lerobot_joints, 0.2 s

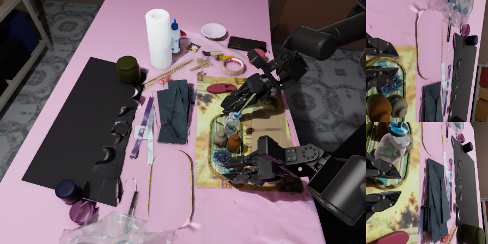R joints 35 -22 19 -129 -25 32 -18, 308 -114 47, 71 25 -66, 21 -97 -14, 28. L joints 29 36 -31 -127 41 18 42, 296 127 49, 74 -11 -66, -3 -99 13, 25. Camera 392 444 723, 7 -58 -81, -99 -12 0
{"right_j1.pos": 34.6, "right_j2.pos": -22.5, "right_j3.pos": 18.7, "right_j4.pos": -128.9, "right_j5.pos": -25.1, "right_j6.pos": 31.7, "right_j7.pos": -18.4, "right_grip.pos": 26, "left_j1.pos": 28.8, "left_j2.pos": 36.1, "left_j3.pos": -31.0, "left_j4.pos": -127.1, "left_j5.pos": 41.2, "left_j6.pos": 18.3, "left_j7.pos": 41.5, "left_grip.pos": 23}

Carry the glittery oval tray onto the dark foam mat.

{"right_j1.pos": 34.6, "right_j2.pos": -22.5, "right_j3.pos": 18.7, "right_j4.pos": -128.9, "right_j5.pos": -25.1, "right_j6.pos": 31.7, "right_j7.pos": -18.4, "right_grip.pos": 25, "left_j1.pos": 28.9, "left_j2.pos": 33.9, "left_j3.pos": -30.7, "left_j4.pos": -125.4, "left_j5.pos": 40.8, "left_j6.pos": 16.6, "left_j7.pos": 42.3, "left_grip.pos": 19}
